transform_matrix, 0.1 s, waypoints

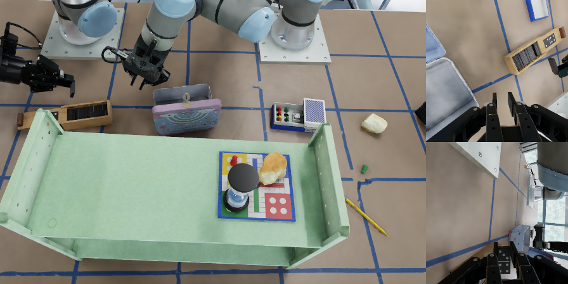R 290 -338 90, -17 84 -51, -9 51 86, 23. L 320 -132 122, -1 -40 -92, -28 -88 39, 23. Camera 889 38 807, -49 5 -87, 1 100 5
right matrix: -0.981 -0.094 -0.169 0.290 -0.193 0.506 0.841 -0.338 0.007 0.858 -0.514 0.090; gripper: 0.023
left matrix: 0.959 -0.282 -0.014 0.320 -0.264 -0.878 -0.399 -0.132 0.101 0.386 -0.917 0.122; gripper: 0.023

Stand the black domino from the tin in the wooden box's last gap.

right matrix: -0.980 -0.100 -0.171 0.289 -0.198 0.493 0.847 -0.345 -0.001 0.864 -0.503 0.091; gripper: 0.000
left matrix: 0.997 0.036 0.064 0.308 0.062 -0.880 -0.471 -0.246 0.039 0.474 -0.880 0.134; gripper: 0.022
